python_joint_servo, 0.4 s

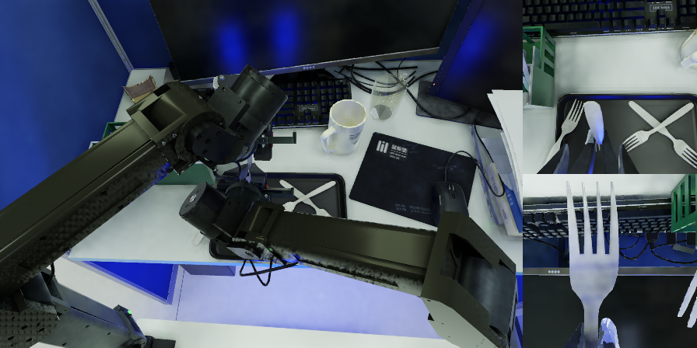R joints 68 118 89 -16 60 -138, 328 99 163, 91 0 -41, 0 100 1, 8. L joints -44 91 96 -64 -26 -37, 327 96 252, 58 1 -82, 0 -100 -1, 31. Camera -2 3 723, 49 11 -87, 7 -99 -9
right.servo_j([1.184, 2.067, 1.549, -0.279, 1.039, -2.404])
right.gripper.move(0.008)
left.servo_j([-0.771, 1.593, 1.668, -1.125, -0.462, -0.651])
left.gripper.move(0.031)

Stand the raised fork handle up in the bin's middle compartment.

right.gripper.move(0.000)
left.servo_j([-0.715, 1.627, 1.634, -1.065, -0.413, -0.642])
left.gripper.move(0.032)
